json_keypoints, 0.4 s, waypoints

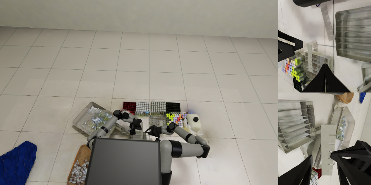R 318 -87 201, 0 81 -58, 0 58 81, 39. L 351 -27 189, -22 -57 -79, 0 81 -58, 0. Camera -159 -18 1471, 57 2 -82, 5 -100 2
{"right": {"points": [317.7, -184.8, 270.9, 317.9, -104.6, 176.9, 317.9, -70.1, 224.9]}, "left": {"points": [377.9, 41.2, 284.1, 351.1, -18.6, 183.0, 351.1, -35.0, 194.7]}}

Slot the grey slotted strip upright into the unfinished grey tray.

{"right": {"points": [342.6, -223.6, 297.5, 356.8, -185.9, 180.5, 357.3, -135.0, 212.5]}, "left": {"points": [350.0, -0.8, 269.9, 325.0, -14.0, 152.8, 325.6, -33.6, 156.6]}}
